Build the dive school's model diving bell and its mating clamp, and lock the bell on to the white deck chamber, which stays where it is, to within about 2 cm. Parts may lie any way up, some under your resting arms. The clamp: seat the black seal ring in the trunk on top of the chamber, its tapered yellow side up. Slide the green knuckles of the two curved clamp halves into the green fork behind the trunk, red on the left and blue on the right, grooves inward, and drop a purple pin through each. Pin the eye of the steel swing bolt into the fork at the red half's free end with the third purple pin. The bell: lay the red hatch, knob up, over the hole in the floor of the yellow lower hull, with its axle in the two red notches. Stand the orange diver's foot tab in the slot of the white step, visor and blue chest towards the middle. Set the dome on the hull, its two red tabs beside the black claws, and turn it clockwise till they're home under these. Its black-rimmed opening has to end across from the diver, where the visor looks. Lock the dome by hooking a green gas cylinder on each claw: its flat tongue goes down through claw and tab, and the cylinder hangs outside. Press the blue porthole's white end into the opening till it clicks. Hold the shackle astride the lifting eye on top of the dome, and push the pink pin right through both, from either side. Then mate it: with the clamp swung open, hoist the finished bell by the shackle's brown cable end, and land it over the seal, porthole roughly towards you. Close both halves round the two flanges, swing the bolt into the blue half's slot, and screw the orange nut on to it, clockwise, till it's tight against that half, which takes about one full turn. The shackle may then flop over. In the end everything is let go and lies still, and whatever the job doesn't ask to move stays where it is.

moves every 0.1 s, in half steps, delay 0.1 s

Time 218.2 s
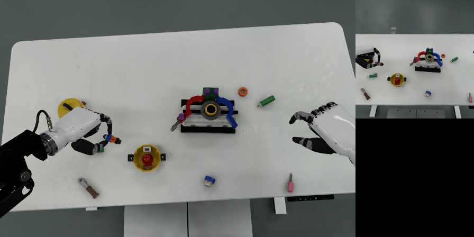C573 R563671295426567510473458587031e626616207 L455697298564576487534488593017e390622231

R480492503506494498500 L522486503500504494490
R480490503506494498500 L520486505500504494490
R478490503508492498500 L524484505500506494490
R478492503508492498500 L526484506500506494490
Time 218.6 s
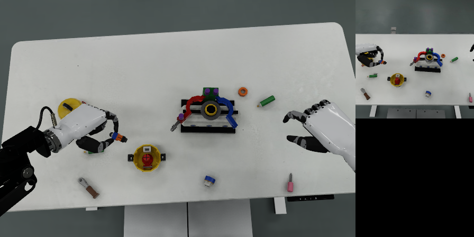C573 R559670296427568509469455583031e626616209 L460694298566573485537486592017e390622232

R478492503508494498500 L526482506500504494490
R478490501508494498500 L524482505500504494490
R476490501508492498500 L524484503500504494490
R478490503508492498500 L524484505500504494490
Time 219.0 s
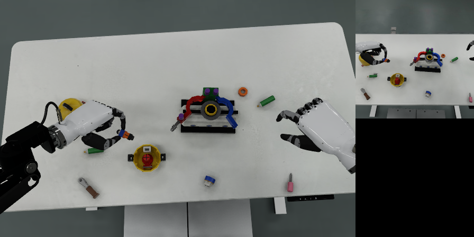C573 R555668296428568510464451579031e626617211 L465691299569570483539484591017e391622234

R480492503508494498500 L522484505500504494490
R480492503508494498500 L522484505500504494490
R478492501508492498500 L524484503500506494490
R478490503508492496500 L526484504500506494490
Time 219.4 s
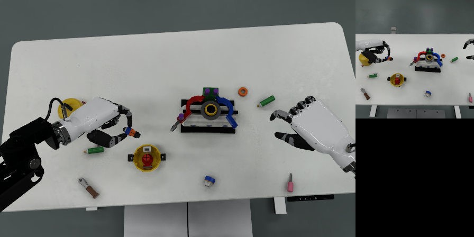C573 R552667296428569510461448575031e626618213 L469688300571568481541482589017e392622236

R478490503508494496500 L526484506500504494490
R478490501508494498500 L526484506500504494490
R478490501508492498500 L526482506500506494490
R478492503508492498500 L526482506500506494490
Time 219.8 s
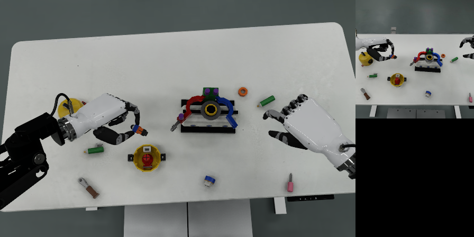C573 R547665297429570510455444570031e626619216 L475684301573564478544480588017e393623239

R480492503506494498500 L522486505500504494490e504510508
R480492503506494498500 L522486503500504494490e502510508
R480492503508494498500 L520490501498504494490
R478492503508494498500 L524488503500504494490
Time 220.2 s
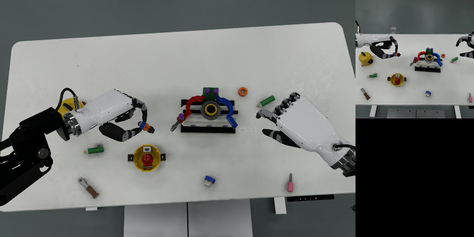C573 R544664297430570511452442566031e626620218 L479681301575561476546478586017e394623241

R478490503508492498500 L524486503500504494490
R478490501508492496500 L526484504500504494490
R478490501508492496500 L526484506500504494490
R478490501508494498500 L526484506500506494490
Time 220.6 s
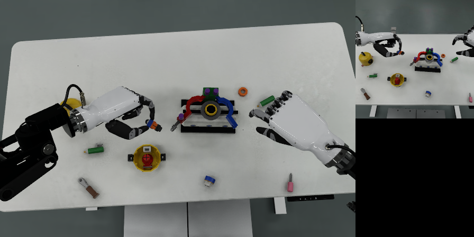C573 R540663298430571511448439560031e626621221 L483678302577558474547476585017e396624243

R480492503508494498500 L522486503500504494490
R480492501508494498500 L522484503500504494490
R480492503508494498500 L524484505500504494490
R478490503508492498500 L526484506500504494490
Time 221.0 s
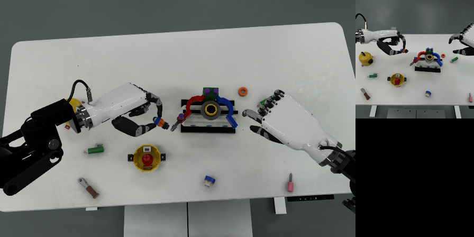C573 R536662298431571512445437555031e625621224 L488675303578555472549473583017e398624246

R478490503508492498500 L526484504500506494490
R478490501508492498500 L526482504500506492490
R478490503508494498500 L526482506498504492490
R478490503508494498500 L526484506498504494490
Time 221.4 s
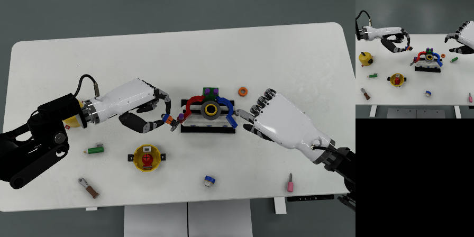C573 R532660298432572513441435548031e625622227 L493671303580551469550471581017e400624248

R480492501506494498500 L522488503500504496490
R482492503506494496500 L524486503500504494490
R480492503508494496500 L526484504500504494490
R478490503508492498500e497514516 L526482504500506494490
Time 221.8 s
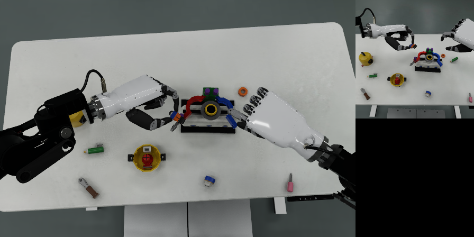C573 R528659298432572513438434543031e624623230 L497669304581548467551469580017e402625251

R478490503508492498500 L526482506500506494490
R484504501504494496500 L524484505500504494490
R482498501506494498500 L524486503500504494490
R482494501506494498500 L522486503500504494490
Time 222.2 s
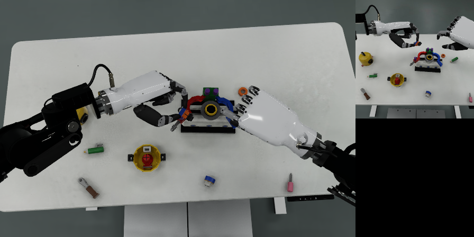C573 R524657299433573514435433535031e623625234 L503665305582545464553466578017e405625254

R484492501506496498500 L520488503500504494490
R486492501506496498500 L516490503
R486494501506494498500 L510496501
R484494501506494498500 L504498500
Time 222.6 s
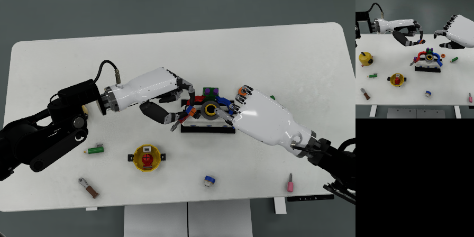C573 R521656299433573515433433531031e622625236 L506663305582543462554465577017e407626256

R484492501506496498500
R486492501504496498500
R488494501504496498500
R488496501
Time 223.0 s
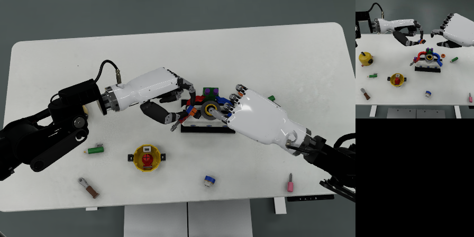C573 R519655299434573515431432526031e621626238 L506663305582543462554465577017e407626256

R490496501504496500500
R492494502
R492496502504498498500
R492496502504498498500
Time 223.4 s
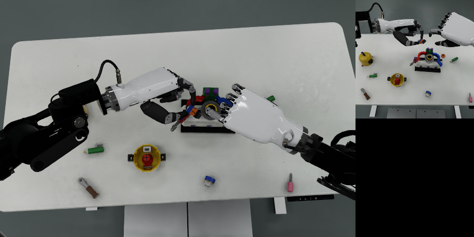C573 R517655300434573516430432524031e620626239 L506663305582543462553465577018e407626256

R492496502
R492496502504496500500
R492496502
R492496500502498498500
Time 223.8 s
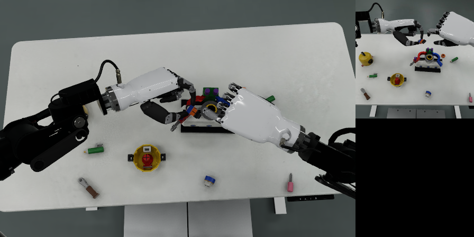C573 R516654300434573516430432522031e620626240 L506663305582543462553465577018e407626256

R492494500502498498500
R492494500504496500500
R492496500
R492498500502498498500
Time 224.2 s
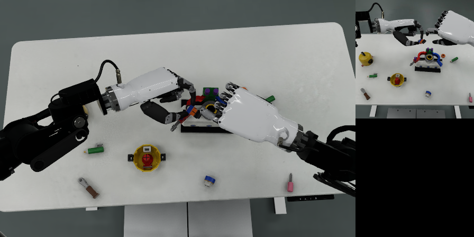C573 R514654300434573516429432519031e619626242 L506663305582543462553465577018e407626256

R494498502
R496496502
hold
hold
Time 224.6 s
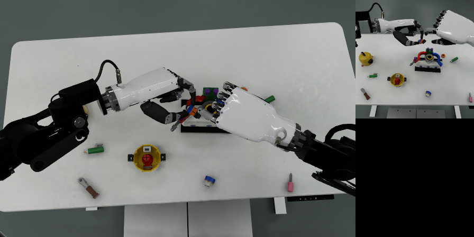C573 R514654300434574516429432518031e619626242 L506663305582543462553465577018e407626256

hold
R496506502
R490512501500500502500
R490516501498502504500
R490514501
R490512499
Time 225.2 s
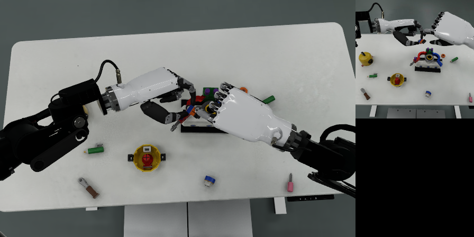C573 R512655300434573517430432519031e618628244 L506663305582543462553465577018e407626256

R492510500
R494510502
R494510502500502502500
R494510502
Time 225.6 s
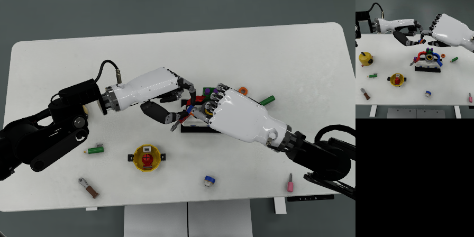C573 R511657301433572518430431519031e617629246 L506663305582543462553465577018e407626256

R494510498
R494508500
R494506502
R496506502
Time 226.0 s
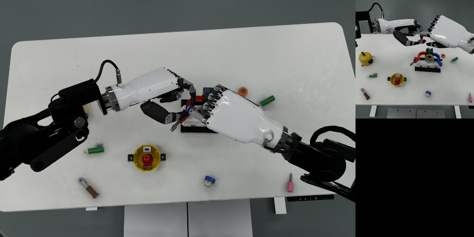C573 R509658301433572517430431519031e616630246 L506663305582543462553465577018e407626256

R496508502
R496508502
R496506500
R496506500
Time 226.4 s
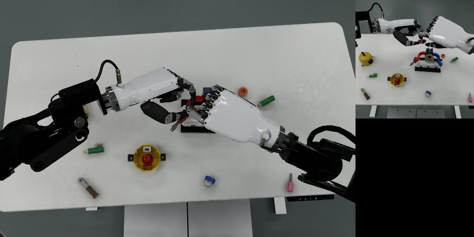C573 R508659301433572517430431519031e615631248 L506663305582543462553465577018e407626256

R496508502
R496508502
R496508502
R496508500
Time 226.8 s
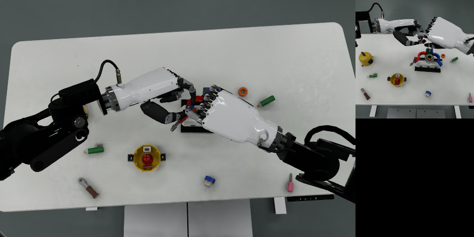C573 R507660301433572517431431519031e615631248 L506663305582543462553465577018e407626256

R498506500
hold
hold
hold
R502502500498500500472
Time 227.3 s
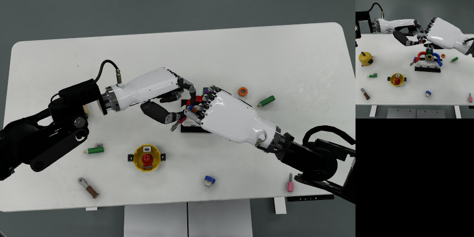C573 R507661301433572517431431519031e615632249 L506663305582543462553465577018e407626256

R502502500498500500472
hold
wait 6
L498502500500500500527
L498502502500500500527
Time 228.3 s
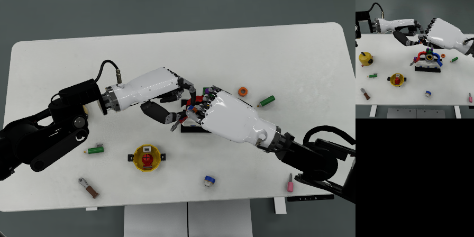C573 R507661301433572517430431520008e615632249 L506663305582542462554465577018e407626256

L500502502500500500518
L500502500
hold
hold
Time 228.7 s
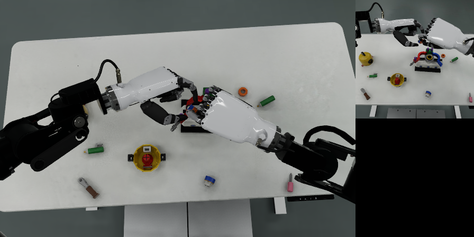C573 R507661301433572517430431520008e615632249 L506663305582543462554465577034e407626256

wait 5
L494496502
L490494505
L490494507
L490492505
L492492506
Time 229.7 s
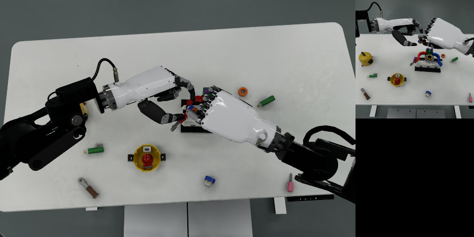C573 R507661301433572517430431520008e615632249 L504662306582542462554465577034e406626255

L492492506
L494494506
L494494504
L494494504
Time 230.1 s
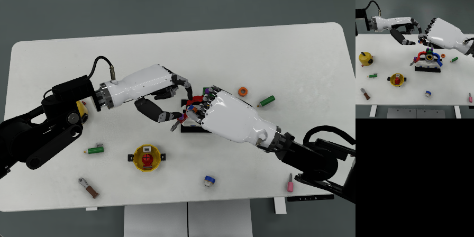C573 R507661301433572517430431520008e615632249 L503662307582542462553465577034e406625255

L494494504
L494494506
L494494504
L494494504
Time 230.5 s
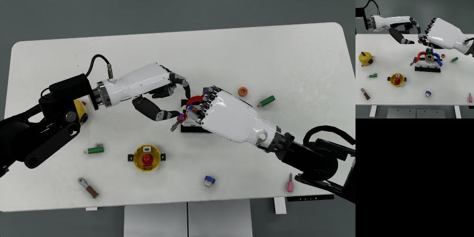C573 R507661301433572517430431520008e615632249 L502661307582542462553465577034e405625255

L494494504
L494494504
L494494504
L494494504
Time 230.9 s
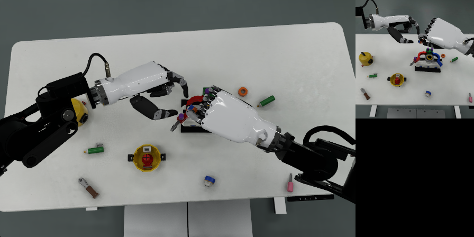C573 R507661301433572517430431520008e615632249 L501661308582542462553465577034e405625254

L496494504
L498496502
L498496502
hold
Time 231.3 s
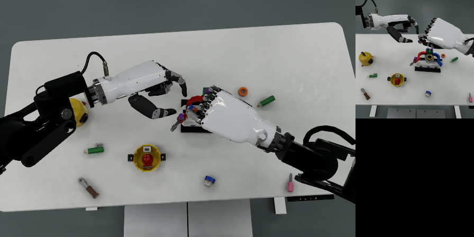C573 R507661301433572517430431520008e615632249 L500660308582542462554465577034e405625254

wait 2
L488498499488500495500
L476498501478498493500
L480502503484496495500
R500504492491500511497 L492510494478496495500
R499508484481500523497 L499516484467496490500
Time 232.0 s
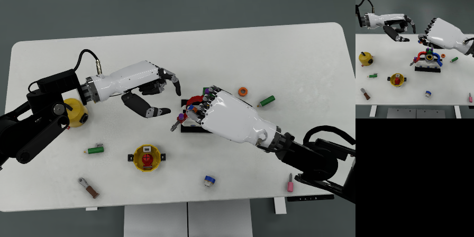C573 R507661301431570515433429521008e615633248 L497659308585533458551473582034e404625253

R501516480474500529497 L499522480463494490500
R503518480474500529497 L499524478461494490500
R503518480474502527497 L499524478461494490500
R501518478474500527497e507554482 L497524478463494490500
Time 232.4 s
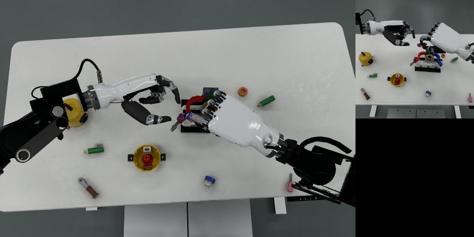C573 R508663297418557504448422534008e616639247 L497663304588514455546493589034e403628253

R499516478474500529497e505562478 L499522478463496488500
R503528476470500526497 L499522480461496488500
R501522476472500526497 L499524480461496490500
R501516478474500529497e500558474 L499524478463496490500
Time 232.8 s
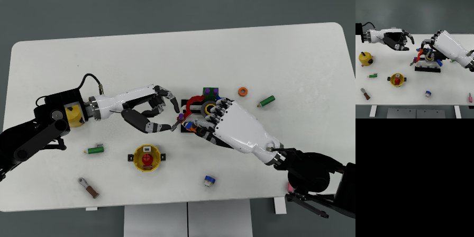C573 R508665293409542496462420547008e616648244 L496666300590497457543511590034e402630252

R499516478474500529497e498566468 L501524476463494490500e492524494
R501526478472500526497 L501522478463494490500e492524494
R501516486483500517497 L499512486476498493500
R501510488485500515497 L499512488480498493500
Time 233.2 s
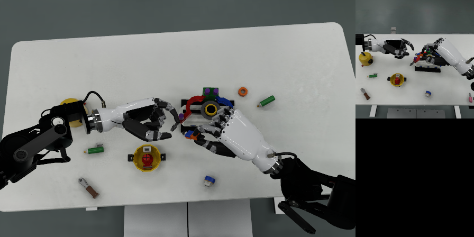C573 R508668290403522491477424560008e616659238 L496670296591479463542531585034e401634251

R501508484483500519497e494548466 L501514486474496492500
R499510484485500517497e493556457 L501518484474498494500
R499520482481500515497 L501514486478498495500
R501514486483500515497 L501512486478496493500
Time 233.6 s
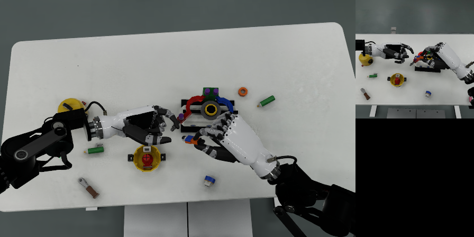C573 R508669287401510489486428568008e614666233 L496673294590470470541542581034e401636251

R501508488487500515497e488538465 L501512486478498493500
R501506490489500513497e486542461 L499512488482498495500
R499512490490500507497 L501512490484498497500
R498506496 L501510490484498497500
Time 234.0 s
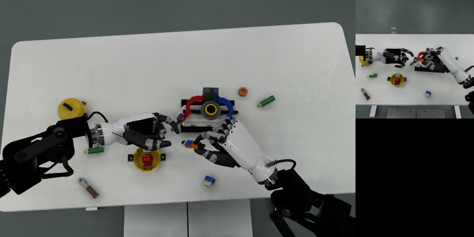C573 R508670285401501489491432573008e613672228 L496674292589462476542551575034e400637251

L500508492486498495500
Re490526471 L500508492486498495500
Re486532465 L500508492488498497500
R498508494 L501508490488500497500
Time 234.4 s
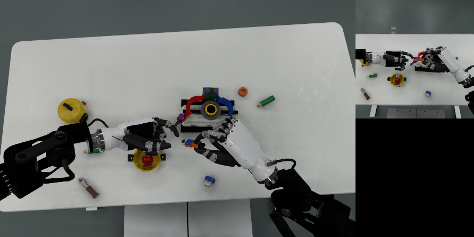C573 R508670285401500489491433574008e612674226 L496676290589458480542556571035e400638250

L500506494492500498500
R504496504 L500506496492500498500
Re484526469 L500506496490498497500
Re482530467 L500508492488498497500
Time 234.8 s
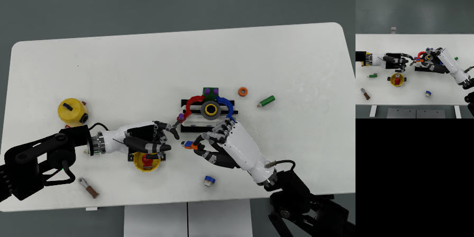C573 R508669286401501489491432572008e611676224 L496676290588455483543559568035e400638250

R498508496 L500508492488498497500
L500508494490498497500
R502498502 L500506494490500497500
Re487518481 L500506492488500497500
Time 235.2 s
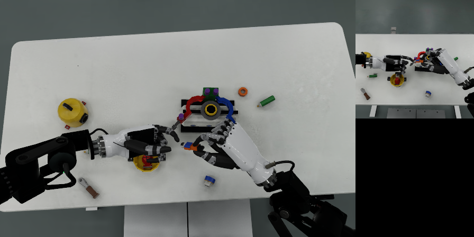C573 R508670285401500489492433574008e609678221 L496677289587453487543563565035e400639250

Re487518479 L500506494490498497500
L500506494494500498500
L500504498
hold
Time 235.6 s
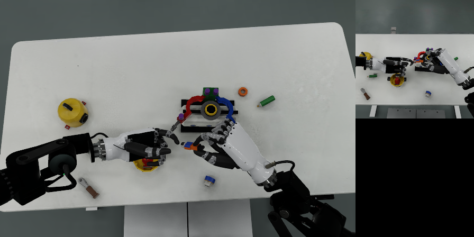C573 R508670285401500489492433574008e608680219 L496678288587451490544565562035e400639250

hold
hold
hold
hold
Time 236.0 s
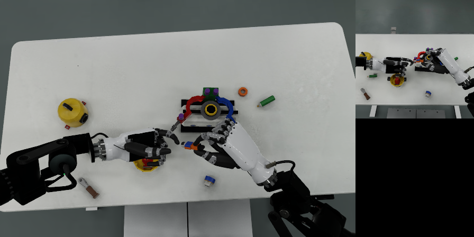C573 R508670285401500489492433574008e608680218 L496678288587451490544565561035e400640250

L514492499502498498500
L526486498
L526484496504498498500
L520484497
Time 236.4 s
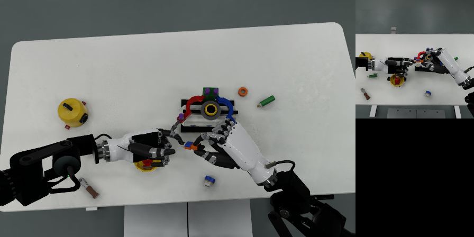C573 R508670285401500489492433574008e608680218 L499677287586451491544565562035e401640251

L518486497
L518486499
L516486499
L510490499
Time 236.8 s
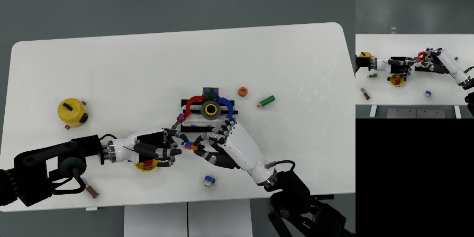C573 R508670285401500489492433574008e608680218 L503675287586451491543564563035e401640252

L512490499
L516488499
L512488499
L506492500
